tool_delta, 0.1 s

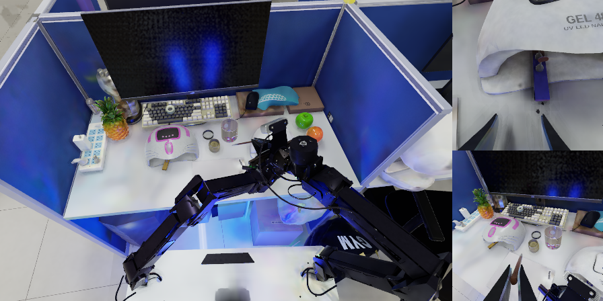R 90 567 425, -59 30 75, 81 16 56, 6. L 161 856 521, 13 61 79, 99 0 -16, 42. Camera 886, 0 82 57, 100 0 0

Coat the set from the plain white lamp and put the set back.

R500500500500500500494 L501510501501501500501
